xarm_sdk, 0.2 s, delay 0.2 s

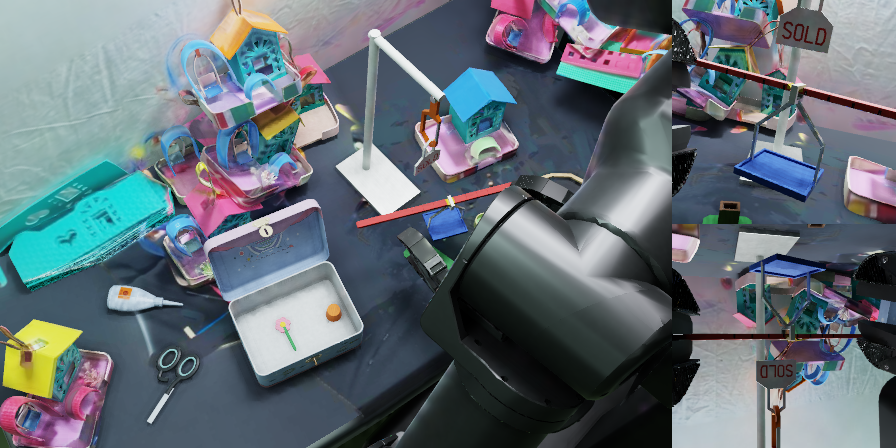R 184 -111 137, 97 25 0, 0 -1 100, 4. L 241 57 111, 95 -21 -21, -25 -15 -96, 27. Camera -22 469 1084, 33 -33 -89, -70 -71 0
right.set_servo_cartesian([183.7, -110.7, 137.4, 89.9, -0.4, 104.3])
right.set_gripper_position(43)
left.set_servo_cartesian([241.4, 57.4, 110.7, -102.6, -11.5, -100.0])
left.set_gripper_position(283)

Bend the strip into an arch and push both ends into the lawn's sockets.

right.set_servo_cartesian([183.8, -110.2, 134.2, 89.7, 0.2, 102.5])
right.set_gripper_position(0)
left.set_servo_cartesian([246.7, 48.6, 123.1, -94.8, -4.0, -96.7])
left.set_gripper_position(293)
